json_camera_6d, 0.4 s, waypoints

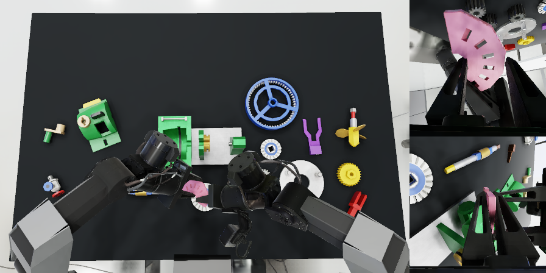R -9 159 666, -77 22 60, -64 -29 -71, 6. L -23 129 678, 65 27 72, 43 -90 -5, 35. Camera 853, 0 -14 -99
{"right": {"position": [-0.009, 0.159, 0.666], "rotation": [-0.020, 0.933, -0.359, -0.642, -0.287, -0.711], "gripper": 0.006}, "left": {"position": [-0.023, 0.129, 0.678], "rotation": [-0.631, -0.341, 0.697, 0.430, -0.901, -0.051], "gripper": 0.035}}

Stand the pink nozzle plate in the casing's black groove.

{"right": {"position": [-0.009, 0.158, 0.662], "rotation": [-0.018, 0.933, -0.360, -0.637, -0.288, -0.715], "gripper": 0.000}, "left": {"position": [-0.023, 0.128, 0.676], "rotation": [-0.627, -0.340, 0.701, 0.429, -0.902, -0.054], "gripper": 0.046}}
